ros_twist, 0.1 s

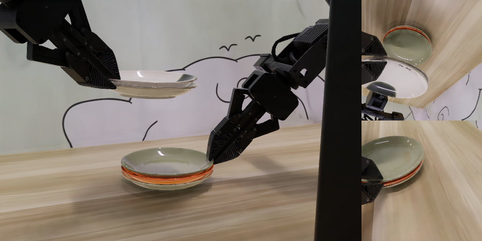R 186 -3 44, 17 64 -75, -20 -72 -66, 5. L 149 185 184, 31 -68 -67, 29 -60 74, 8. Camera -450 316 252, 91 -37 -21, -38 -93 0

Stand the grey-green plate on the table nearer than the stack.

right_twist: {linear: {x: 0.001, y: -0.004, z: 0.007}, angular: {x: 0.00, y: 0.00, z: 0.00}}
right_gripper: {position: 0.000}
left_twist: {linear: {x: 0.000, y: 0.000, z: 0.000}, angular: {x: 0.00, y: 0.00, z: 0.00}}
left_gripper: {position: 0.000}
